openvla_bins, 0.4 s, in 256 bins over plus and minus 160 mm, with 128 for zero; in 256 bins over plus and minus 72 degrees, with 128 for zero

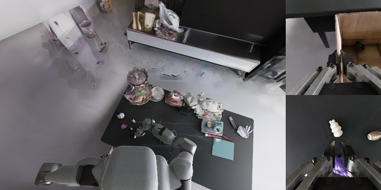R -54 403 1336, -32 49 81, -62 -76 21, 15. L -338 600 1298, 22 -15 96, 94 31 -16, 5. Camera 1403, -1 -43 -90

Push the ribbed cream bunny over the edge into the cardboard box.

91 156 116 128 128 128 37 128 128 128 128 128 128 0
